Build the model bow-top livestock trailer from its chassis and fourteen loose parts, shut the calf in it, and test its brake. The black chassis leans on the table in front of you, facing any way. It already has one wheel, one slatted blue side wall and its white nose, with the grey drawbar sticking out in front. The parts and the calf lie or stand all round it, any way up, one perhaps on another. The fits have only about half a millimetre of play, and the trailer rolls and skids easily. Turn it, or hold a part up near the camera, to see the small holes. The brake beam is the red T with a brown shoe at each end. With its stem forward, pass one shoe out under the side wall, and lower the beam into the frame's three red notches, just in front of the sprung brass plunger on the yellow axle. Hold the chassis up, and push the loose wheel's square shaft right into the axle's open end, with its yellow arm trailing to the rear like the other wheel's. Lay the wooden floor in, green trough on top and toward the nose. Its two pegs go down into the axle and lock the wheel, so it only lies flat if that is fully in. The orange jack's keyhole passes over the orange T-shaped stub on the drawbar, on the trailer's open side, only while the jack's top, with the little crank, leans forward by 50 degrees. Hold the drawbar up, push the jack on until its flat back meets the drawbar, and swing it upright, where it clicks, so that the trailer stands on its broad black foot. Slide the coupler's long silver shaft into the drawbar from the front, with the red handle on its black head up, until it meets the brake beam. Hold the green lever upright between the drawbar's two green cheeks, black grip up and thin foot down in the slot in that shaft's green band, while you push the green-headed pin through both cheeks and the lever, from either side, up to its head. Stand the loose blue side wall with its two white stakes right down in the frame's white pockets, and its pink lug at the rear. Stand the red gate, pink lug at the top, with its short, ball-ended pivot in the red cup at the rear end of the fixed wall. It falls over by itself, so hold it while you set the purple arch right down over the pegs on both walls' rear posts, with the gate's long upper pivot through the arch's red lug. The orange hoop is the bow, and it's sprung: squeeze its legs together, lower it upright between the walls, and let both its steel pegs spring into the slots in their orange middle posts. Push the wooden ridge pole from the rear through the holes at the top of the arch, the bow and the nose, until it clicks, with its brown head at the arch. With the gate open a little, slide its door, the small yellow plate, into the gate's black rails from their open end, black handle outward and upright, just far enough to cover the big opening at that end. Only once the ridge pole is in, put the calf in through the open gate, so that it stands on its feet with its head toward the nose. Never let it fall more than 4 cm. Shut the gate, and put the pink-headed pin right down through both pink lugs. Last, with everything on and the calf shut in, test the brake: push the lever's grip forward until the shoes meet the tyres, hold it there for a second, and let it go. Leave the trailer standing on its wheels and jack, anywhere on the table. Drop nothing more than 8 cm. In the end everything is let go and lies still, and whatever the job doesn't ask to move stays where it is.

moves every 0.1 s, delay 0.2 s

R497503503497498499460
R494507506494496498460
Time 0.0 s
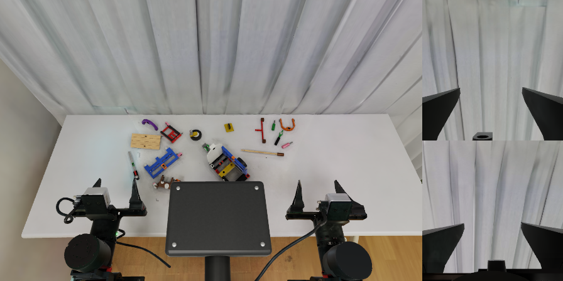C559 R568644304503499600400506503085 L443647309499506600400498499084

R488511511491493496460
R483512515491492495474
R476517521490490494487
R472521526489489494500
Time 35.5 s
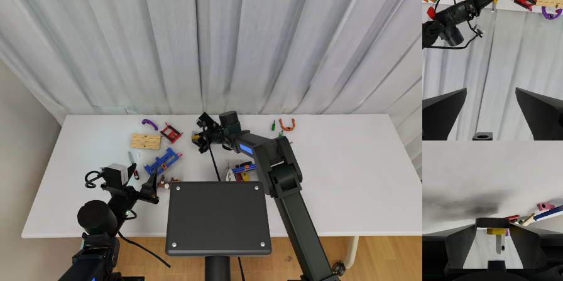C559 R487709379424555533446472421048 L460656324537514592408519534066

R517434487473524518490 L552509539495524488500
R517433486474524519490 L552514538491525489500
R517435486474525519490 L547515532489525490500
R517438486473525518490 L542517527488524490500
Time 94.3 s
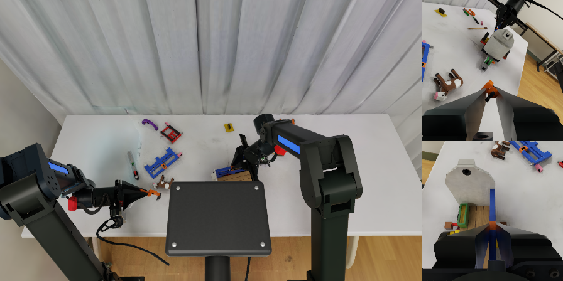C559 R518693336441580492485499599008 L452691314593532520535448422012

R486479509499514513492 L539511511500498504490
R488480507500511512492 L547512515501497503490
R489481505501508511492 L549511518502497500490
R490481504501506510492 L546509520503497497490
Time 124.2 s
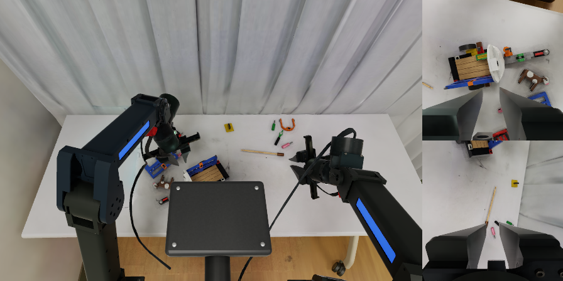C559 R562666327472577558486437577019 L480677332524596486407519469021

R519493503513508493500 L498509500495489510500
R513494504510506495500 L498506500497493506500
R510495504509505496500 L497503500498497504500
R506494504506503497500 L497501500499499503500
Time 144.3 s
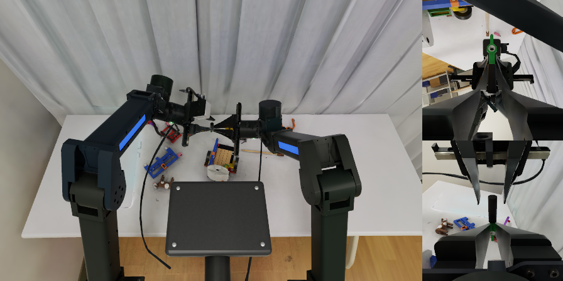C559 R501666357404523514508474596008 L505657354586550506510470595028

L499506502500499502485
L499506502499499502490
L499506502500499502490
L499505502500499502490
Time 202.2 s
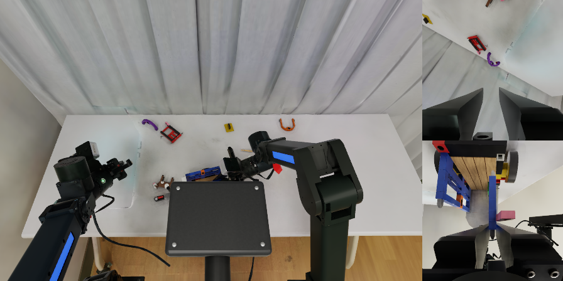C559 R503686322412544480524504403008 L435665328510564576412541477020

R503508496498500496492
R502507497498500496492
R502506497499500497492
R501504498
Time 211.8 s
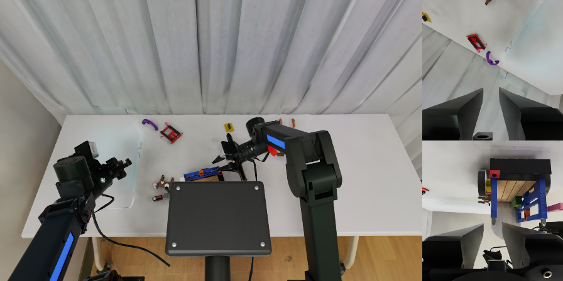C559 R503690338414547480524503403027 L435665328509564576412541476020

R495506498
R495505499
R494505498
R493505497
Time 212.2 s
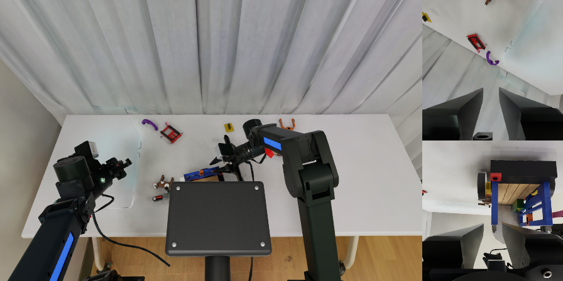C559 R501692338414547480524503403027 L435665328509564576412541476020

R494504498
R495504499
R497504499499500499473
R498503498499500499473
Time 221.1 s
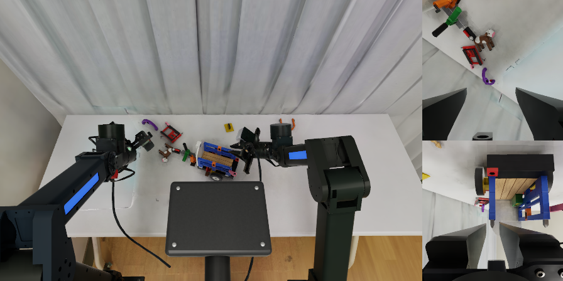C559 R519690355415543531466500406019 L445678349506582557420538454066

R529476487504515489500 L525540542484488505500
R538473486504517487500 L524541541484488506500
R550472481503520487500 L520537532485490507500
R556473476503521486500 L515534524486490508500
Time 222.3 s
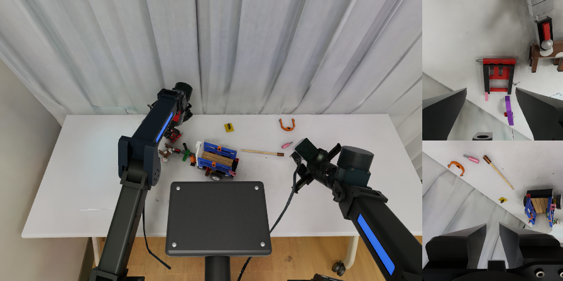C559 R567663332471561574425534443019 L464705386480595523433504426066

R515502495500509494500 L497507494497499502500
R512501497501508495500 L497507494498499502500
R508499499501505497500 L497506495
R505498501501503498500 L499502498
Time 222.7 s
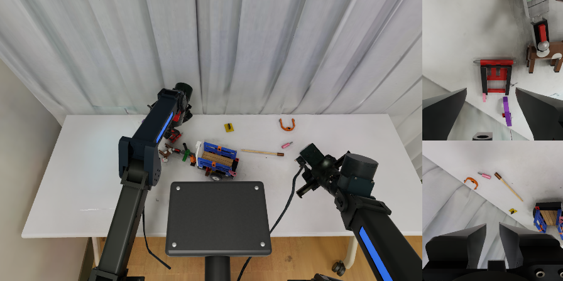C559 R573664328485563576422539452019 L463706385479595521433502425066

R503497502 L500497502
R503497502
R502497502
R502497502
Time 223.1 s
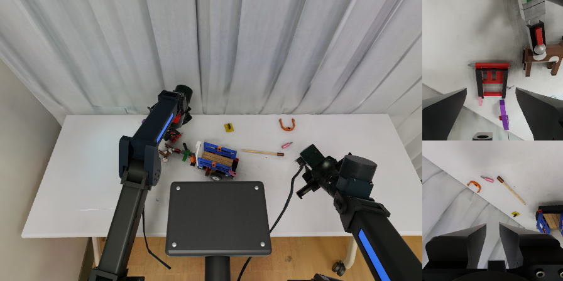C559 R574664328488563576421541454019 L462707384478595520434500425066

R502497501
R501498501
hold
hold
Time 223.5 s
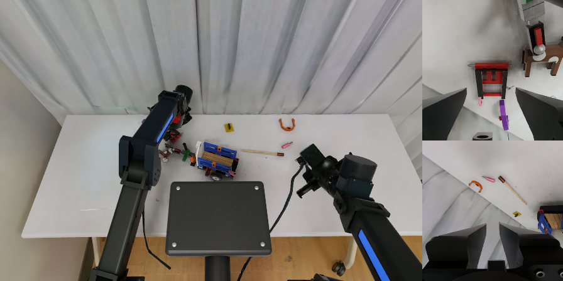C559 R574664328489563577421541455019 L462707384478595520434500425066

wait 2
L499507501
L498514502
L498512502
L497515500
L496516500
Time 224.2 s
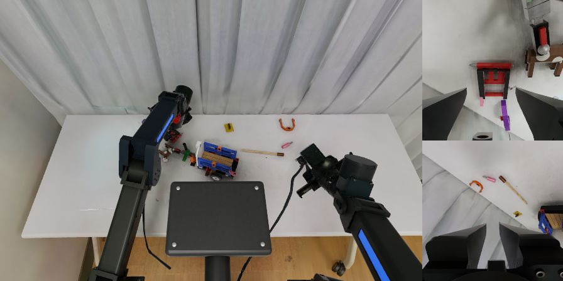C559 R574663328489563577421542455019 L463708385478595522434502425066

L496516501
L497514500
L497512500
L497511501
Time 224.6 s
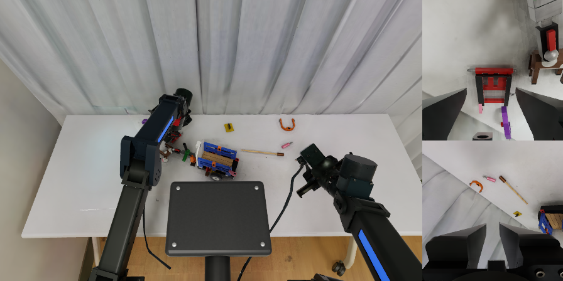C559 R574663328489563577421542455019 L462712385478595521434501425066

L496512501
L496512500
L496512499
L497509499498500501460
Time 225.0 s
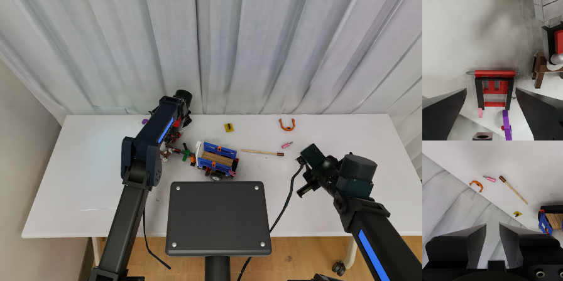C559 R574663328489563577421542455019 L462714386478595522434502425066

L497507499498500501460
L497507497498500501460
L497507497498500501460
L497507497498500501460
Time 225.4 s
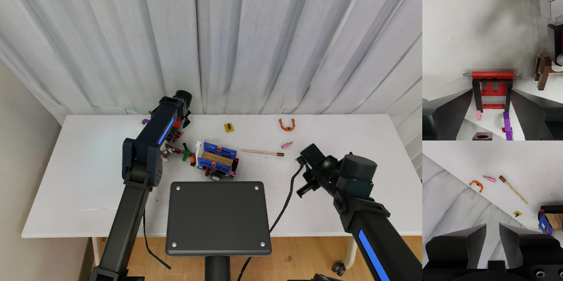C559 R574663328489563577421542455019 L461715386478595522434502425050

L497506497498500500460
L497506497
L498505497
L498505498
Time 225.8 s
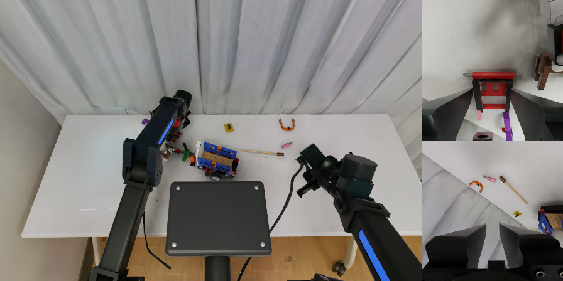C559 R574663328489563577421542455019 L461715386477595522434501425050

L498505497
L498505497
L498504498
L498504498
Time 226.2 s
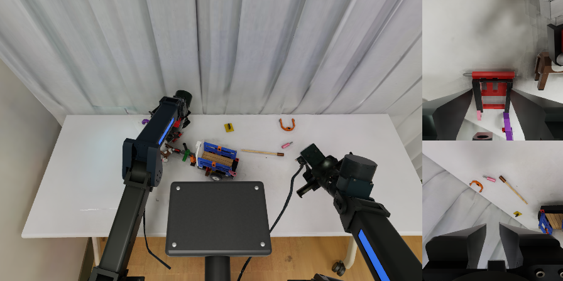C559 R574663328489563577421542455019 L461715386477595522434501425050

L498504498
L498505498
L498504498
L498504498
L498504498
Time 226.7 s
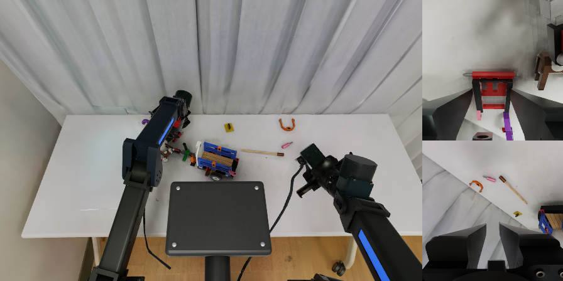C559 R574663328489563577421542455019 L461715386477595522434501425050

L498504498
L499504498
L498503498
R497500501499500504511 L498498496
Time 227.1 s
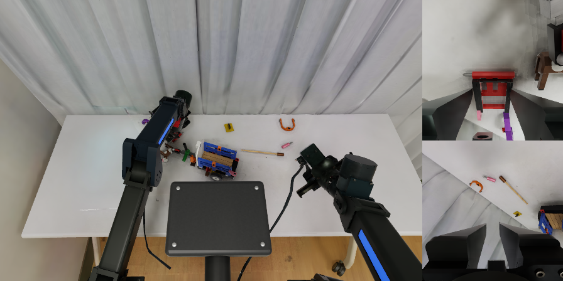C559 R574663328489563577421542455019 L461715386478595522434501425050

R494500502498500508511 L498491494
R488500503497499515506 L498483492
R483500504495499518500 L499475490499501500490
R469499508491499525500 L505466491497511496490
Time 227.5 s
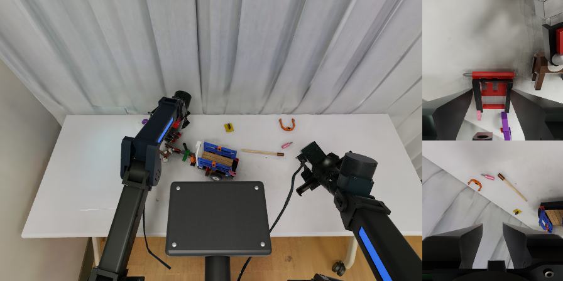C559 R573663329486563577418537455029 L460715385477595520434500425050

R458498512488499531500 L512458495497520492490
R444497516483500535500 L519448490496530487490
R436496519479501537500 L524442481495537484490
R432495520476501536500 L531436473497542481490
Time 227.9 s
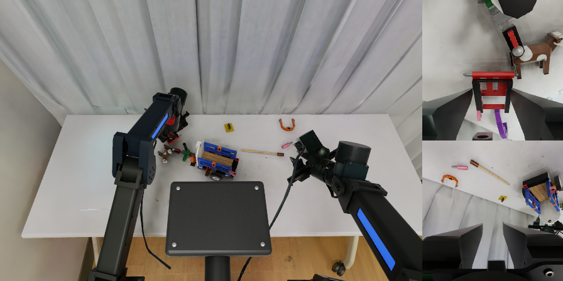C559 R562662334465564569413504452030 L461707379485598515423498436050

R433496520474501534500 L534434468499544480490
R433495520471501531500 L535437466503545479490
R434495520469501529500 L536440464506544478490
R436494519466501527500 L533449469509541478490
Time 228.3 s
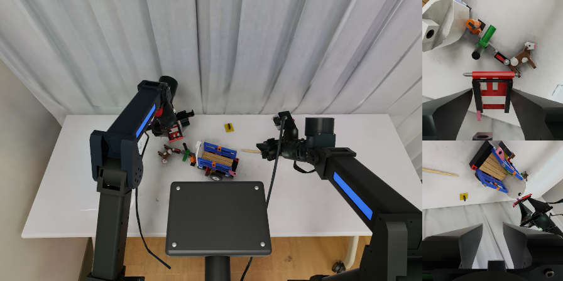C559 R536661343438562549421454459030 L471687367514599508403515479050

R437495517463501526500 L530456474511537478490
R448497512463500522500 L523468482511530481490
R459498508464499518500 L518475488511524484490
R473499504470499513500 L515481494510517487490
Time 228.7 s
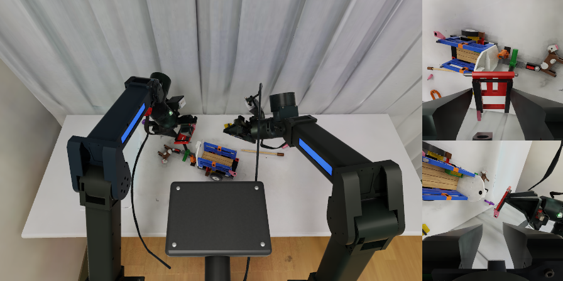C559 R511659351420554525442420486030 L481673354541591502411539525050

R482500501475499509500 L513483498510513488490
R487502499483499506500 L511484500509510490490
R489505497488499504500 L510484501508508492490
R491506497493500502500 L510484502506505494490
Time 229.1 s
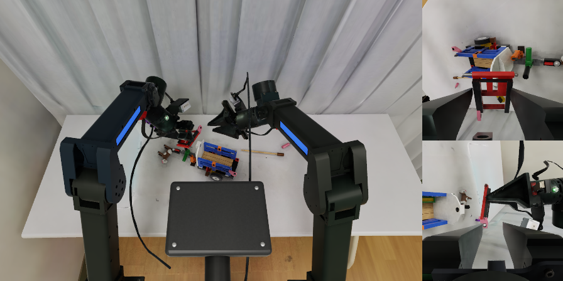C559 R501659354412547507454412515030 L484671350552586499423546545050

R491506498497500501500 L509484503505503495490
R494505499 L509484503505502495490
R498504499 L509484503504501495490
R501504499 L508484503504501495490
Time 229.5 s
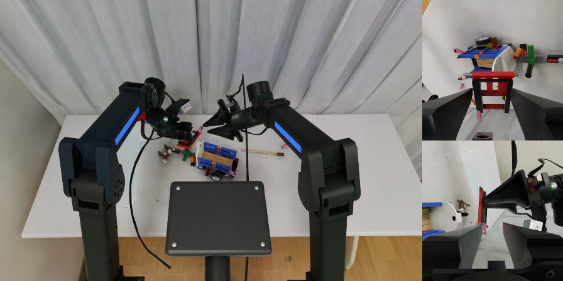C559 R497660353411545503457413522030 L484671350553585499427547549050

R501504499 L507487502503501497490
R501504499 L504493501
R501504500 L503498500
R501503500
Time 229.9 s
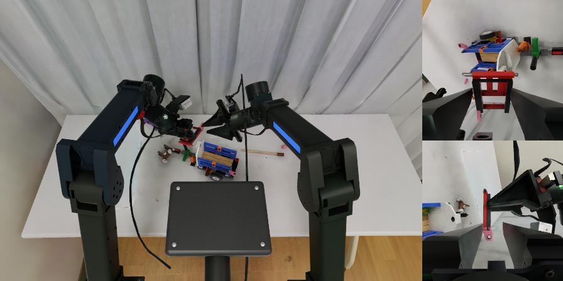C559 R497660353411545503457413522030 L486668351556583501429548551050

hold
hold
hold
R495505500
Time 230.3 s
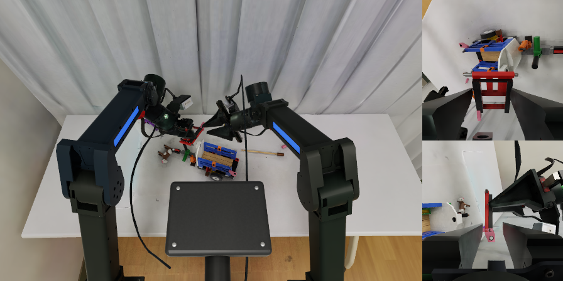C559 R497660353411545503457413522030 L486667351557582501429548552050

R492509501
R491509501500499501500
R491507501
R492504501
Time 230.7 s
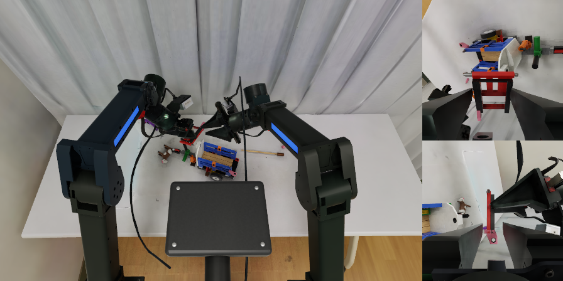C559 R496662353411545502457413522030 L486667351557582501429548552050

R492502501
R493503501
R493504501
R493504501
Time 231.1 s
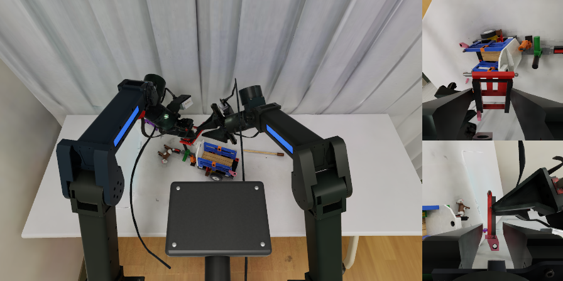C559 R493664353410544502457412521030 L486667351557582501429548552050

R495503501
R498502501500501499470
R500502502500501499470
R500502501500501499484
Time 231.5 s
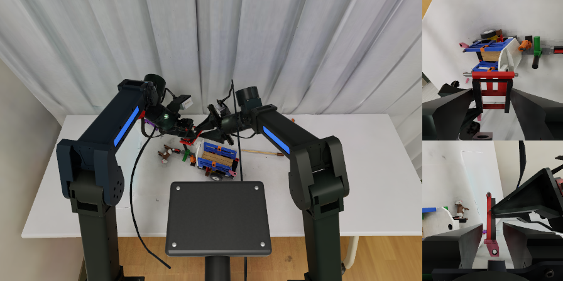C559 R491665353410544502457412521023 L486667351557582501429548552050

R499500501500501500488
R499500501500501500488
R500500501500501499488
hold
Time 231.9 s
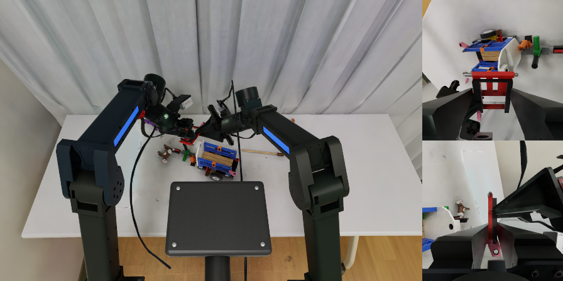C559 R491665353410544502457412522012 L486667351556583502429548552050

hold
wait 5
L500500499500500500514
L500500499500500500509
L500500499500500500507
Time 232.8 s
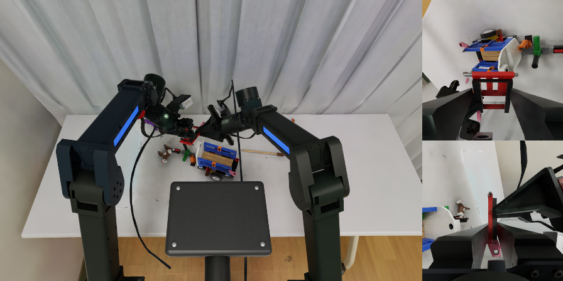C559 R491665353411545502457412522012 L486667351557582502429548552050

R499498499
R499498499
R499498499
R499498499
hold
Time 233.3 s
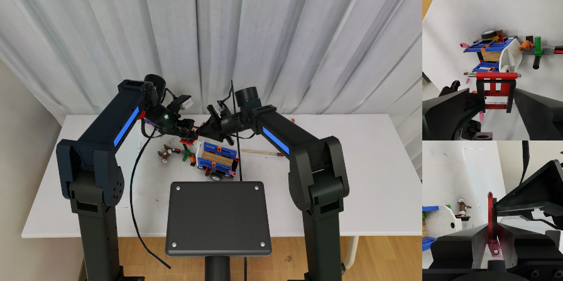C559 R491666354411546503456413523012 L486667350557582501429548552059

L495495501
L492489501
L489486501
L488486499
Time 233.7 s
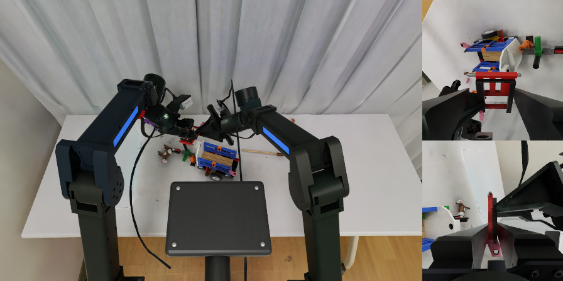C559 R490665353411545503456413522012 L486666351557582501429548551059

R506500499502503499490 L489487498
R511501497503507497490 L489486499
R522501495504512493490 L486491505502500500468
R530500495506515492490 L482497511504499499468
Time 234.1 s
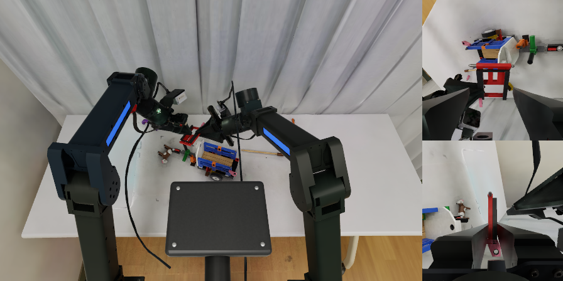C559 R491666352411545504456413522012 L482660351557582502429548551059

R543500491507518490490 L475514522512497499482
R553501488507520489490 L470528531519495499500
R563501485507521488490 L466539540526493500500
R569502483507522488490 L464541546531491500500
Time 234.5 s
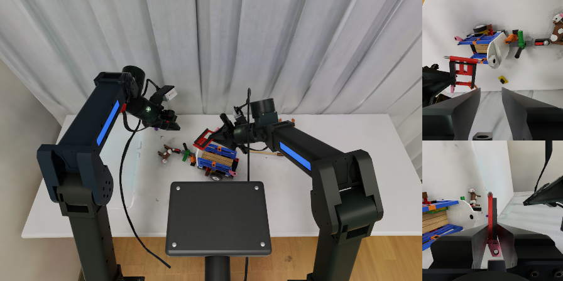C559 R504665348418553523452416524012 L474662355557581511427545552028

R571502481506521488490 L464543549533491501500
R571502480506521488490 L464542549533491501500
R571502479506521487490 L465544547531491502500
R571502479505521487490 L465547543529491503500
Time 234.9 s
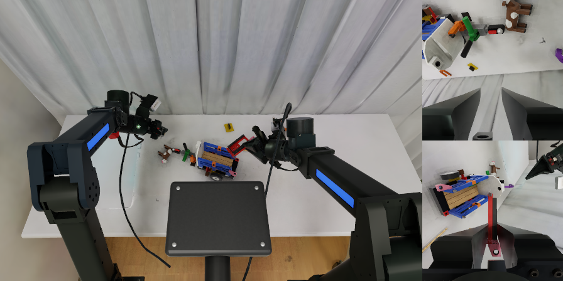C559 R530665340436560548448420531012 L461680368554572543421525556028

R568502480504521487490 L470542537524492503500
R564502479504521487490 L474536532520493503500
R551503482502519489490 L480526524514495502500
R541501486502517490490 L484522518510496502500
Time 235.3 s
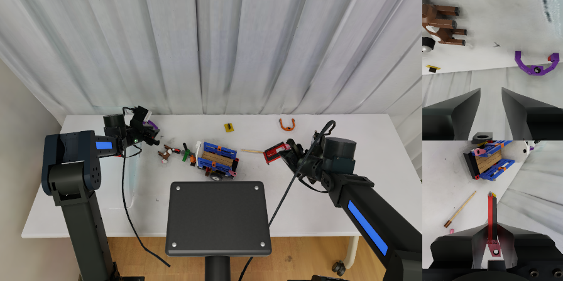C559 R556665333461563567447425539012 L449699381546557568415506553028

R530500491502514492490 L488517513506497501500
R524500493502513493490 L491516509503498501500
R517499496501511494490 L494510504
R514499497501509495490 L496505501
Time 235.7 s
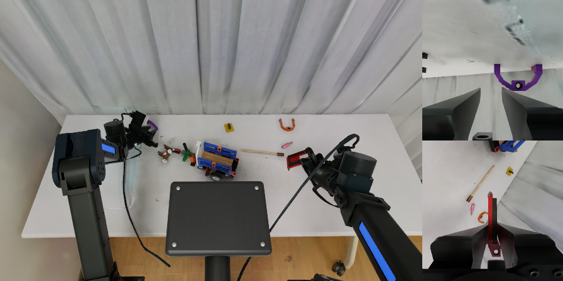C559 R570665328481565574447430548013 L444707387543550575414499550028

R509499498501506497490 L497503501
R505500499501503499490 L498503500
R503499500 L498503500
R503499500 L498504500
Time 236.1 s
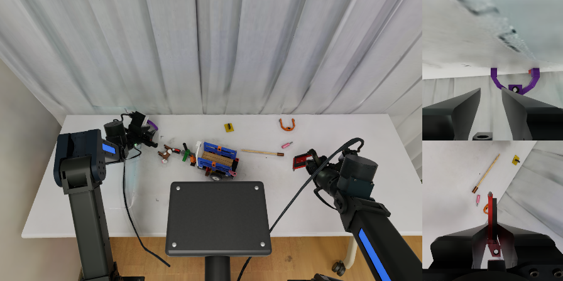C559 R573665327489564576448431551013 L443708387543549576413499550028

R503500499 L498503500
R503500499 L498501500
R502499500
R502499500
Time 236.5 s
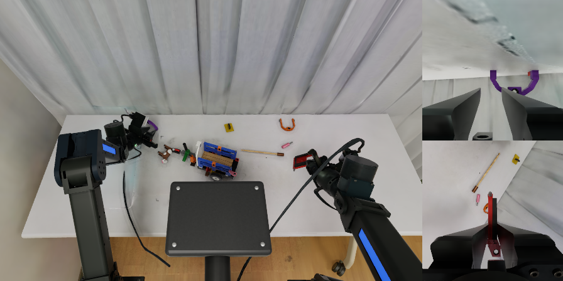C559 R573665327490564576448431551013 L443709387542549576413498550028

hold
hold
hold
hold
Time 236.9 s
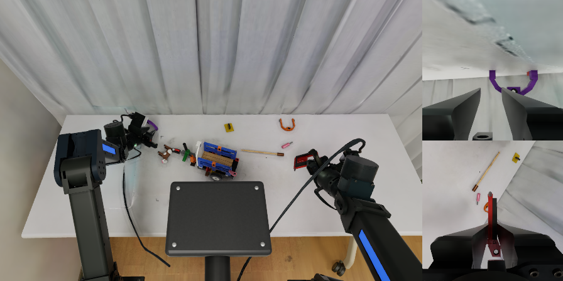C559 R574665327490564576449431551013 L443709387542549576413498549028

L503505504
L505510508
L505509505
L506509504
L505507506
L506508505
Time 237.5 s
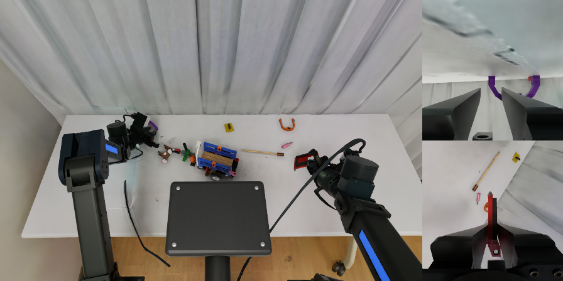C559 R574665327491564576449431551013 L444711389542549576413497550028

L505506502
L504504503
L504504505
L505505504
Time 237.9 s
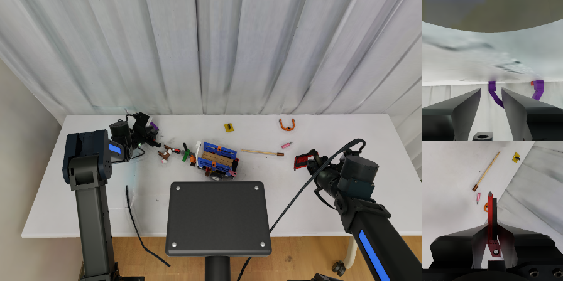C559 R574665327491564576449431551013 L445713391542549576413497550028

L505506503
L505506503
L503504501499500499472
L502503500499500499472
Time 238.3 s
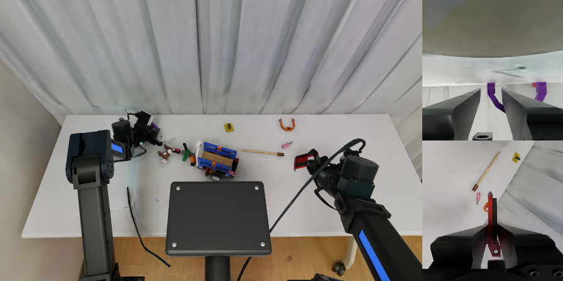C559 R574665327491564576449431551013 L446714393542549577413496550028

L502502499499500499486
L502502499499500499490
L502502499499500499490
L502502499499500499490
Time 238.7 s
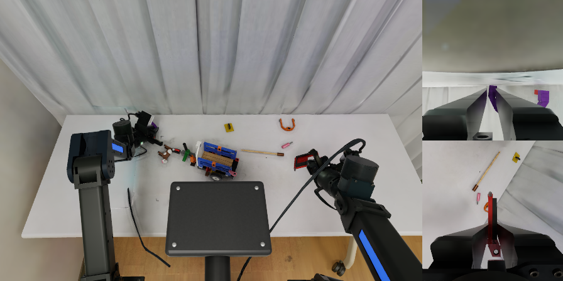C559 R574665327491564576449431551013 L446715394542549577413497550011

L502501499
L502501499
L501501499
L501501499
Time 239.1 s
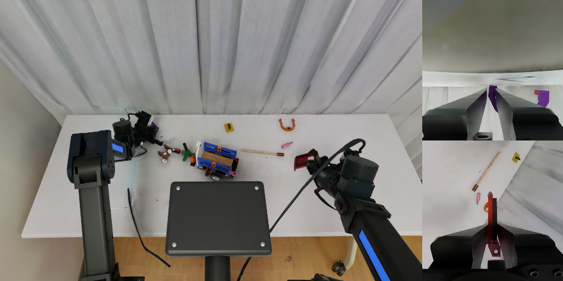C559 R574665327491564576449431551013 L446715394542549577413497549011

hold
R498501501498502503490 L501495499
R497502502497503506490 L501488499
R493504503495505511490 L501479499
R490506504494506515490 L501470501501501500490
R483510507491509520490 L507463496500510504490
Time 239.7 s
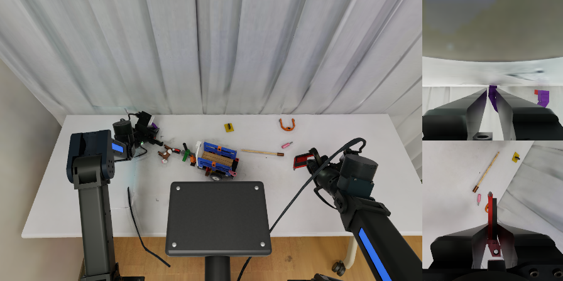C559 R573666327490565575453430554013 L447714392542550575413499549011

R478513510488512524490 L515461488498518507490
R468519514484516529490 L526460475496526509490
R462524517481520532490 L534459467496529509490
R458527519478523531490 L542461459496530507490
